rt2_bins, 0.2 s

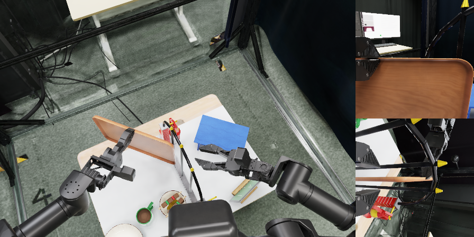R 364 -65 302, 44 80 -40, 88 -47 0, 40. L 495 199 298, 85 -45 -28, -25 13 -96, 3. Camera 17 39 1359, 44 -3 -90, -11 -99 -2

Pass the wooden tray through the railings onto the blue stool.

0 128 128 128 128 128 128 160 117 107 127 128 128 128 255
